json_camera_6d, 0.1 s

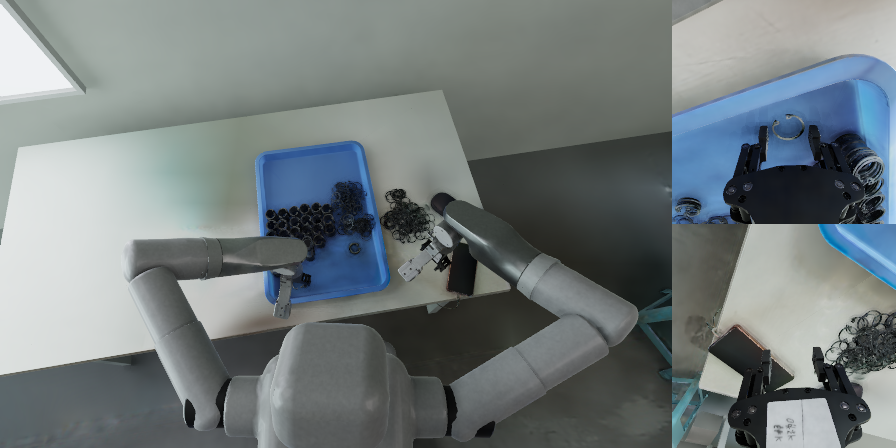R 273 104 1120, 1 39 92, -62 -72 31, 44. L -119 178 1205, 1 40 92, -98 -18 8, 43. Camera 1199, -1 -39 -92
{"right": {"position": [0.273, 0.104, 1.120], "rotation": [-0.784, 0.572, -0.239, -0.620, -0.721, 0.310], "gripper": 0.044}, "left": {"position": [-0.119, 0.178, 1.205], "rotation": [-0.197, 0.900, -0.388, -0.980, -0.179, 0.084], "gripper": 0.043}}

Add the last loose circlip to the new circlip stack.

{"right": {"position": [0.273, 0.103, 1.120], "rotation": [-0.785, 0.572, -0.239, -0.620, -0.721, 0.310], "gripper": 0.043}, "left": {"position": [-0.119, 0.182, 1.212], "rotation": [-0.199, 0.900, -0.389, -0.980, -0.181, 0.081], "gripper": 0.043}}
